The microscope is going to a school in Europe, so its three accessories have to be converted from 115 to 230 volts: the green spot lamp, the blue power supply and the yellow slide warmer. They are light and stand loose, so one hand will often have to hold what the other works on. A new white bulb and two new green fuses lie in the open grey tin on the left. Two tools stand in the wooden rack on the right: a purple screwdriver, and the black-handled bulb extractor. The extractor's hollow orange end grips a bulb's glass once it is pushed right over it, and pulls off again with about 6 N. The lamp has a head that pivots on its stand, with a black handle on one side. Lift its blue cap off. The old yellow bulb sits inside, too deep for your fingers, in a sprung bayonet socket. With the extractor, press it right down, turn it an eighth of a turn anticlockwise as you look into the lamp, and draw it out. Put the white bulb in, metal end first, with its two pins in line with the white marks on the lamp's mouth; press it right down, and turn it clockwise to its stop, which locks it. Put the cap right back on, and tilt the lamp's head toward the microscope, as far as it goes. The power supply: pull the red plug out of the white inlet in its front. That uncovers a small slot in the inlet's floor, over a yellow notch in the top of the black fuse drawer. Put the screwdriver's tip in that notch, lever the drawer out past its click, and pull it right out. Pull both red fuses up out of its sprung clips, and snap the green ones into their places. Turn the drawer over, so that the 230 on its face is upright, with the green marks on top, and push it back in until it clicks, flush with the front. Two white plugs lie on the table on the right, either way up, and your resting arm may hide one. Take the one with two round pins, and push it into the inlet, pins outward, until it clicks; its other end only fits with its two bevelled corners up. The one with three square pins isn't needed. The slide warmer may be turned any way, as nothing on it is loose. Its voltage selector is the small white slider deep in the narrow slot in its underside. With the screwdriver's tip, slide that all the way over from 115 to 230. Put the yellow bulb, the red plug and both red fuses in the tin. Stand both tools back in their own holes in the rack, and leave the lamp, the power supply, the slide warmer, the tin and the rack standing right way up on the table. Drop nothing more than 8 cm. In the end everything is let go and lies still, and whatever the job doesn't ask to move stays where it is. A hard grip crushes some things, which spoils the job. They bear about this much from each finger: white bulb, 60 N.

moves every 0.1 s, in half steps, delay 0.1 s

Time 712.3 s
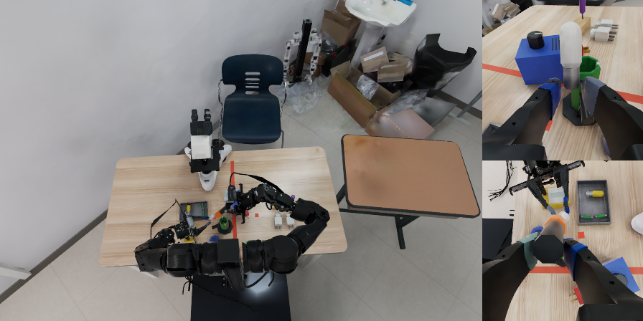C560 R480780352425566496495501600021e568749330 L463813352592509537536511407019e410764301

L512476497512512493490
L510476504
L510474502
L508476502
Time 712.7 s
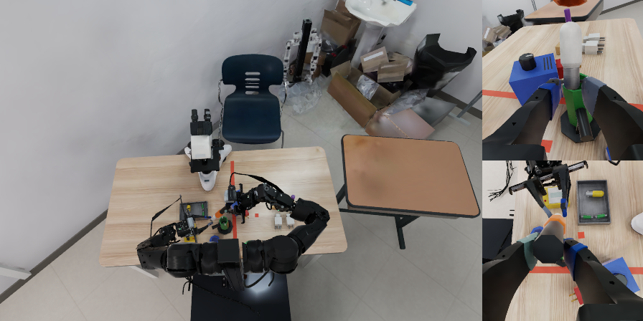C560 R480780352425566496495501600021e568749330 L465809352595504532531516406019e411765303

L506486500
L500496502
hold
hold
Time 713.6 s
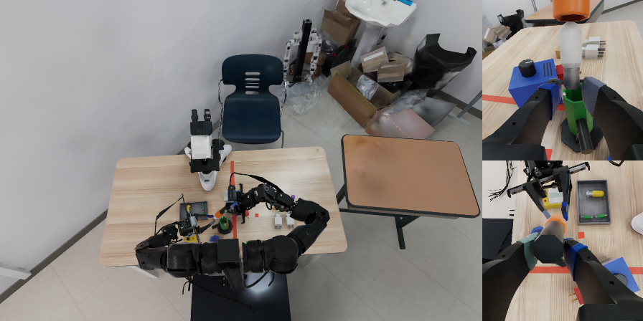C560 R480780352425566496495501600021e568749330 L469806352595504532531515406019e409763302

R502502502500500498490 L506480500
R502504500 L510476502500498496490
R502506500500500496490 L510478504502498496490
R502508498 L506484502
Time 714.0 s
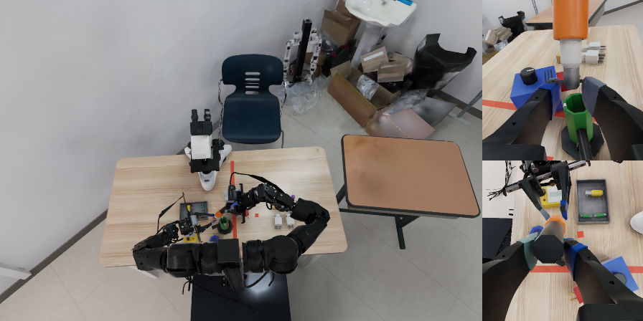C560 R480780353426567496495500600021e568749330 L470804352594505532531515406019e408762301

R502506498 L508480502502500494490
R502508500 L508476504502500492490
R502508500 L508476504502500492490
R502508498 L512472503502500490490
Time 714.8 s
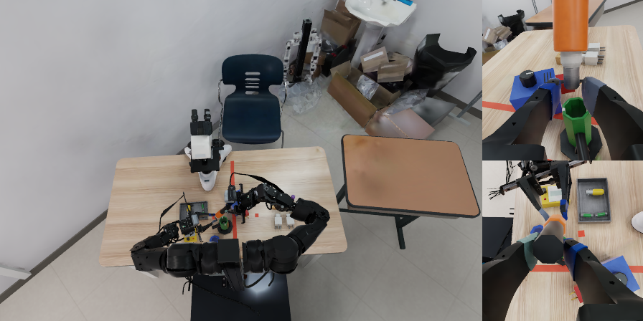C560 R480780352426567496495501600021e568749330 L471802352594505532531515406019e407761301

R504506500 L506478506502500492490
R502506500 L504478506502500492490
R502504502 L504480506504498492490
R502504502 L504480506504498492490
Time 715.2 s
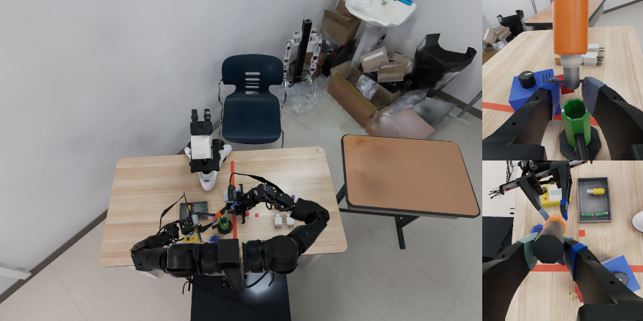C560 R480780352426567496495501600021e568749330 L471802352595505532531515406019e407761301

R502504500 L504482506502500492490
R502504500 L504482504502500492490
R502504500 L504484504502500492490
R502504500 L504484504502500492490
R502506498 L504486502502500494490
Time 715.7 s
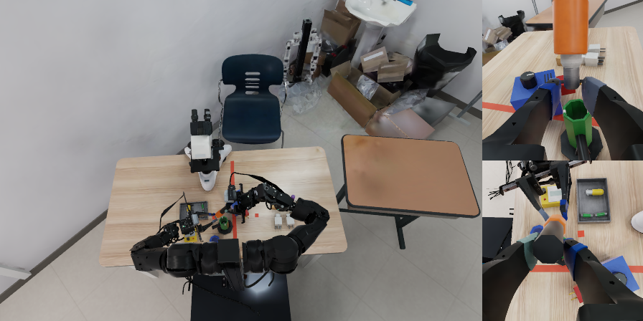C560 R480780353426567496495501600021e568749330 L471801352594505533532515406019e407761301

R504508498 L504488502
R504508498 L504490500
R502508498 L504492500
R500500498500500500490 L498506496500500502490
R498494500500500504490 L494520494498500508490
R498494498 L494520492498502508524
R496496498 L496520492498502508524
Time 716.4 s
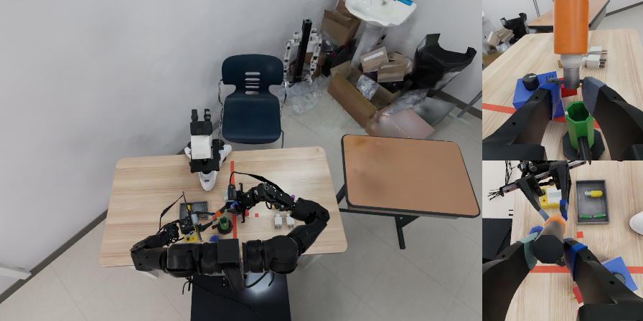C560 R480779353425566496495500600021e568749330 L471799353594501533532515407023e407761301

R496498498 L496526492495502512519
R494488498 L488556489489500524500
R494486498 L486558489489500524500
R492484498500500506490 L486558489491500526500
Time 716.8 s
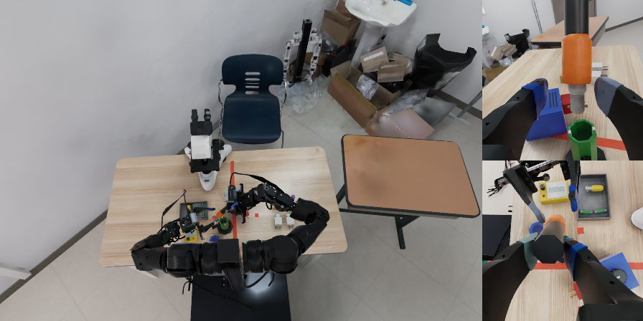C560 R481781353427568496496501600021e568749330 L472796353594496533533516407042e407761301

R494488498 L490546490493500520500
R496492498 L469528485497498512500
R496494498 L447520478500498510500
R498496500 L453526480507492520500
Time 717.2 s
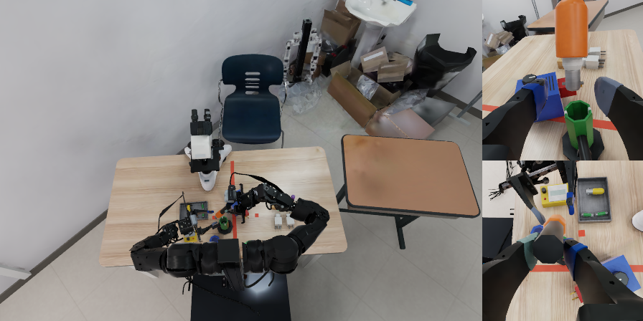C560 R480780352426567496496501600021e567749330 L467801351594503533532517407042e406760300

L473536485515488529500
R494514500503498486490 L491540482515488531500
R490530502503496470490 L497542484515488531500
R486534501504496464490 L497542484515488529500
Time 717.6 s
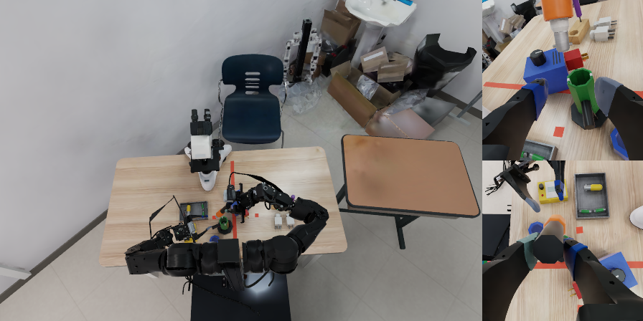C560 R479782353432573496495500600021e564749333 L463808348589518543535534413042e404757296

R488534505504498464490 L497542486515486529500
R488534505503498466490e441518529 L499542486515486529500
R486534505503498466490e435526525 L501540486515488529500
R484532503501498468490 L501540486515486529500
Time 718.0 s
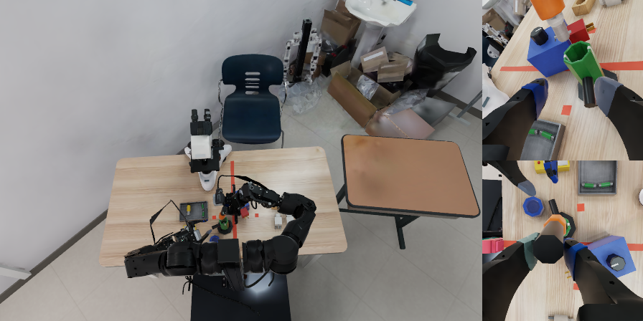C560 R478789353453588498493499600021e554750340 L462816346579529554535552422042e404757293

R484532503503498466490 L501540486515486527500
R494522506503500478490 L499542486513486529500
R498510502500500492490 L497542488513486529500
R504504504e496512496 L498526492509492516500
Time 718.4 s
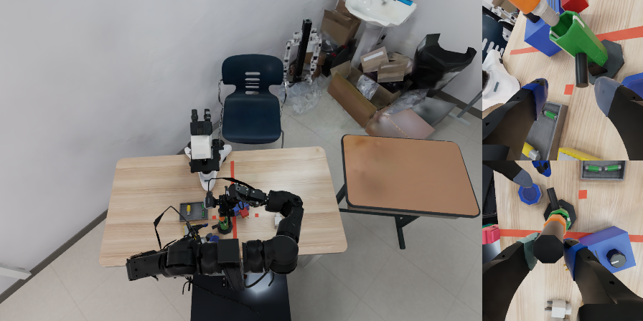C560 R475792353465594498491498600021e546751343 L461824345566537565530567432042e406759291

R504504504e496512496 L504522498506494510500
R500504502 L502524506503494512500e515520485
L508522504504496510500e517522483
L502516506504494508500
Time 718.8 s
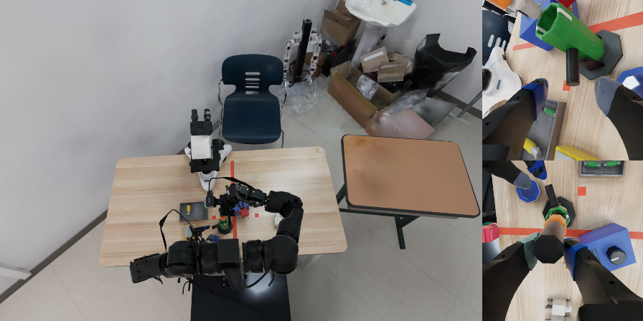C560 R476793354466594499492499600021e546752343 L463827345563538568527571435042e408762289

L500514508502496506500
L501510512
L503508514
L501504516500496502500
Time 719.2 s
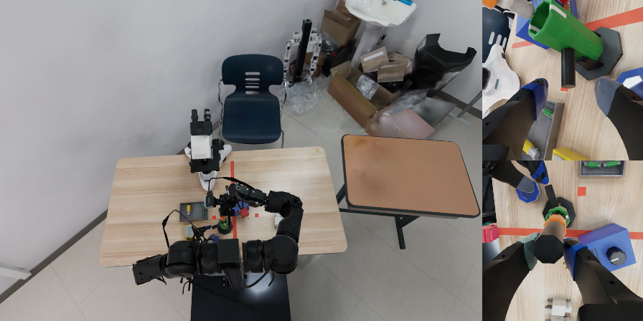C560 R476793354466594499492499600021e545752343 L464829346561539569527572436042e409764289

L500504510
L498502506e504506492
L496502504
L496504502
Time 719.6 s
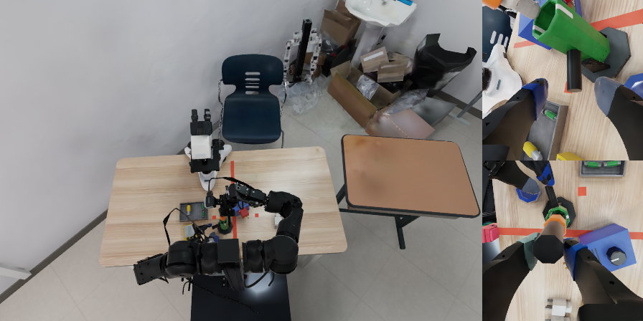C560 R476793354467594499492499600021e545752343 L464828348560538570527573437042e410765289

L500506498
L500504498
hold
hold
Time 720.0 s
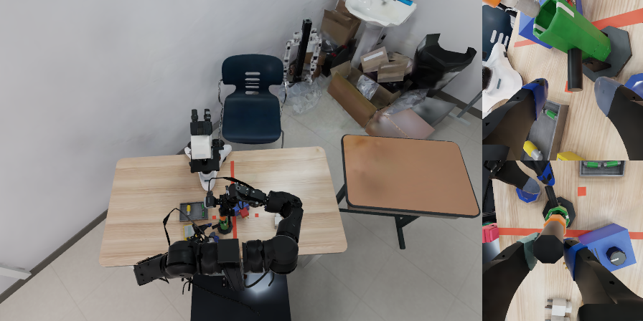C560 R476793354466594499492498600021e545752343 L464829348560539570527573437042e411766288

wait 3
L508506506
L513510513
L513506513500502500500
L509504514
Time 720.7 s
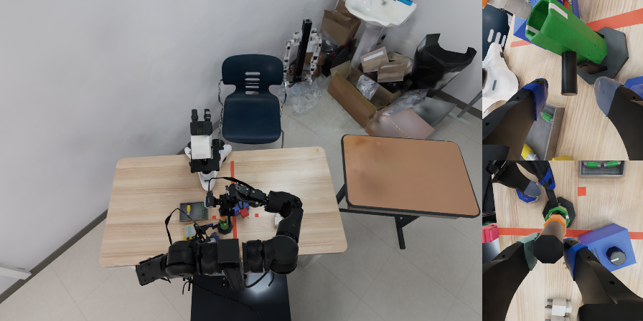C560 R476793354466594499492498600021e545752343 L466830349560539570527572436042e412767289

L509504512
L512504511
L510506510
L508504510500502500500
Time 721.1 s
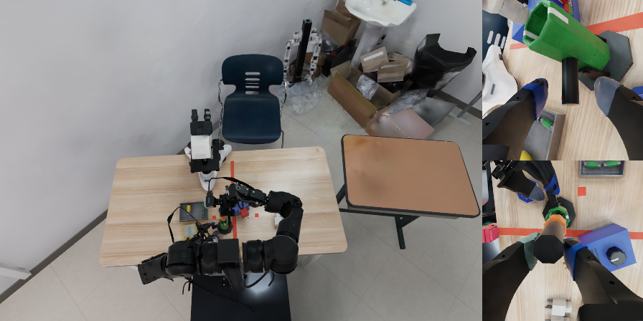C560 R476793354466594499492498600021e545752343 L468832351560540570527572436042e413769290

L506502508
L504500508
L504500504500502500460
L504498502502502500460
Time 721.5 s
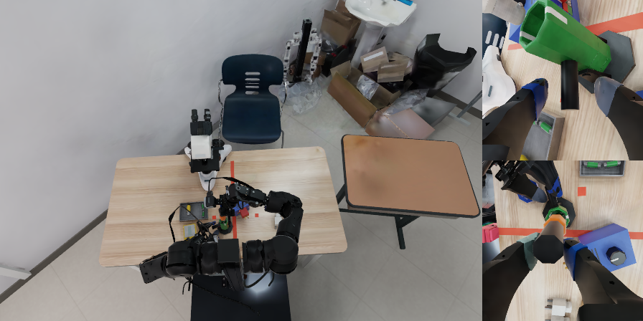C560 R476793354466594499492498600021e545752343 L469833352560540569526572435028e414770291

L502498502502502500473
L502500500500502500486
L502500500500500500486
L502500500500500500486
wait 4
R502512498
R504520498
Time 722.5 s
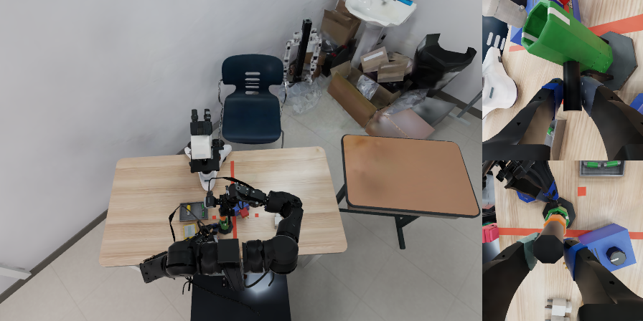C560 R476793354467594499492498600021e545753343 L469832352560540569526572436015e414770291

R504524496
R506516498
R504516498
R502516500
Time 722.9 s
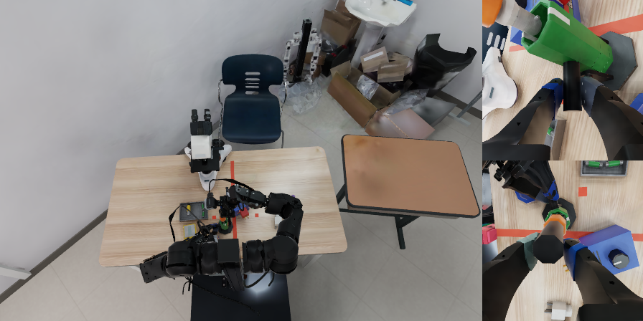C560 R475796354466594499492498600021e546755342 L469832352560540569526572436015e414770291

R502518498
R500518498498498500490e499520488
R500516498e497522488
R498508496
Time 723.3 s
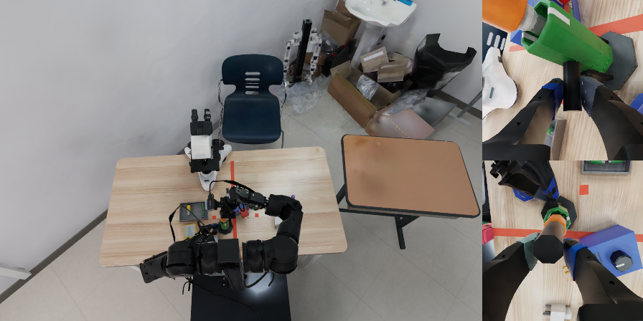C560 R476800353467594498491499600021e546756341 L469832352560540569526572436015e414770291

hold
hold
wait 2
R500504502
R502508504
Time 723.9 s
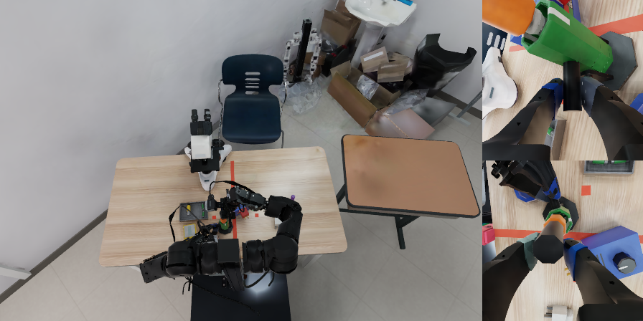C560 R476800353467594498491499600021e545758340 L469832352560540569526572436015e414770291

R502512502
R500516500
R502514498
R502514498
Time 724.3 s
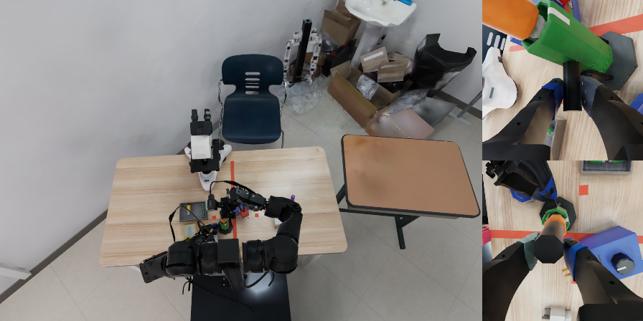C560 R476802354466594499491498600021e545759339 L469832352560540569526572436015e414770291

R500516498
R502514498e496514490
R502514498e496516490
R498514498
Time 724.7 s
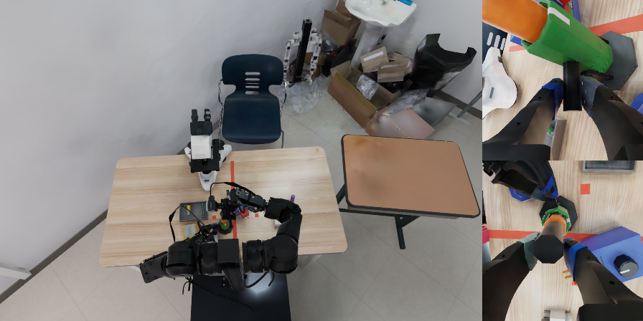C560 R476805354467594498491499600021e545760338 L469832352560540569526572436015e414770291

R500510500
R500506500
hold
hold
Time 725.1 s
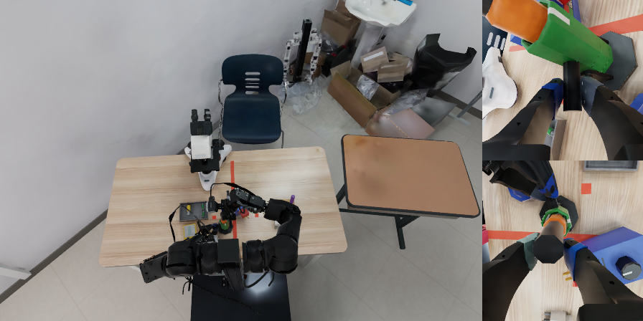C560 R476806354467594498491499600021e545761338 L469832352560540569526572436015e414770291

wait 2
R500508498
R498512498
R498514498
R500516498
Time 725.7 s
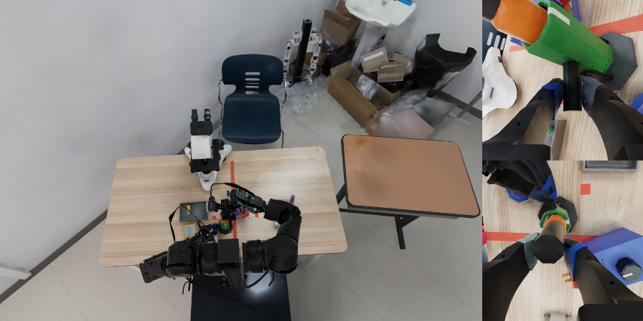C560 R476807354466594498491499600021e545762337 L469832352560540569526572436015e414770291

R500516498
R500514498
R500514500e496514490
R502516500e497516488
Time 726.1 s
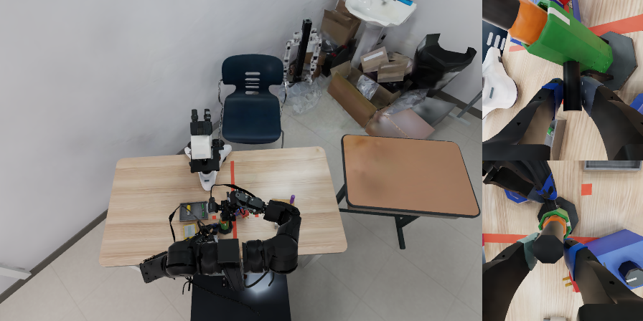C560 R476811354466594498490498600021e544763336 L469832352560540569526572436015e414770291

R500512498
R502512498
R502514498
R502514498
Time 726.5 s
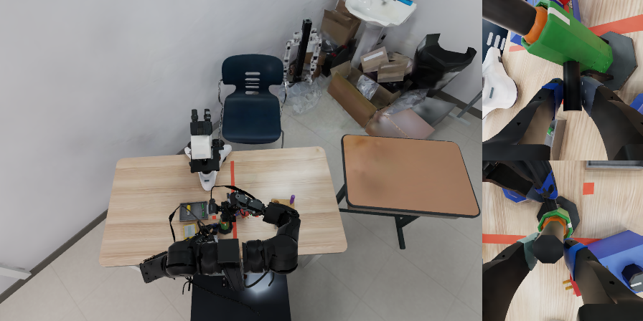C560 R476813354466594498491498600021e544765335 L469832352560540569526572436015e414770291

R504514498500500498490
R506514498500500496490
R508514498
R506510498
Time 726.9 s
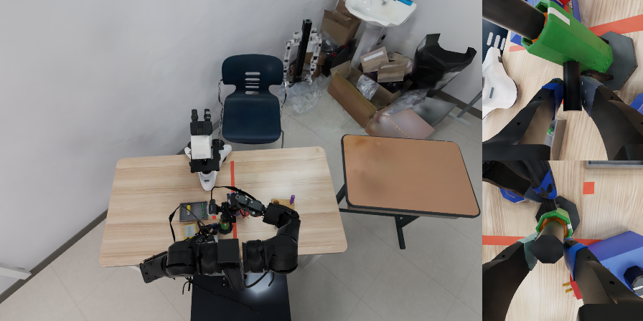C560 R476814354466594499491498600021e544765334 L469832352560540569526572436015e414770291

R506506498
R506506498
R506506498
R506506498
R504504498
R504504498
R504504498
R504504498
R504502500498516498490
R506502502500532498490
R504502500500538500490
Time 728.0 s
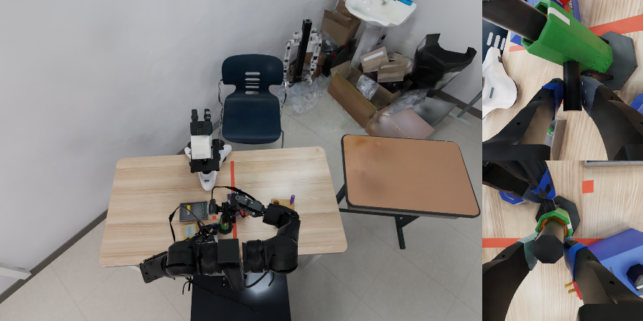C560 R476815354467594502501499600021e544766333 L469832352560540569526572436015e414770291

R502500498500536500490
R502500498500536500490
R502500498500536500490e495520478
R502500498498538500490e493520478
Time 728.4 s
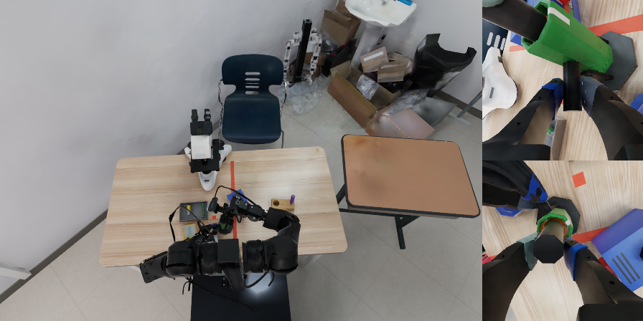C560 R476815354468594510527499596021e544769330 L469832352560540569526572436015e414770291

R502500498498538500490
R502500498498536500490
R502500498500536500490
R502500498498536500490
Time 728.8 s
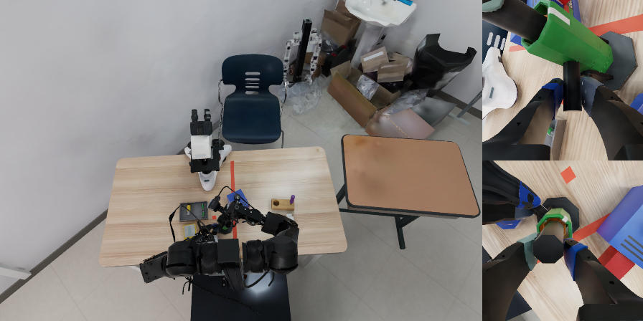C560 R476815354471594518551499586021e542772327 L469832352560540569526572436015e414770291

R502500498498536500490
R502500498498538500490
R502500498498538500490
R504502498498536500490
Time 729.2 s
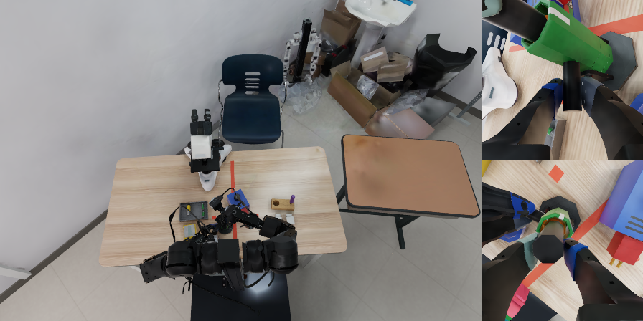C560 R476815354477594525572499569021e540774325 L469832352560540569526572436015e414770291

R504502500498538500490
R500492504500522502490
R496484508504506502490
R496478510 L496506496496500500490
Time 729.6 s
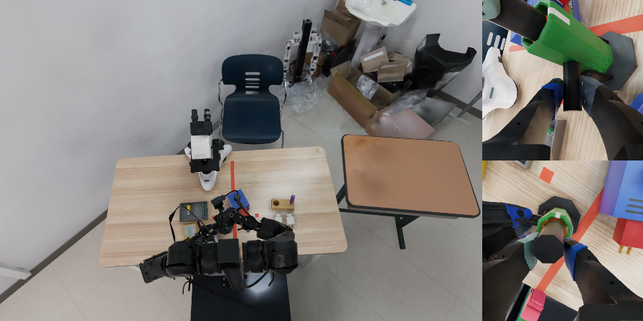C560 R476814354481594528582500557021e537776323 L469832352560540569526572436015e414770291

R493476512506500504490e490506492 L494512490494500502490
R496474510504500504490e490508490 L494510492
R497470512504502504490 L494508494
R498464510 L496500502500498500490
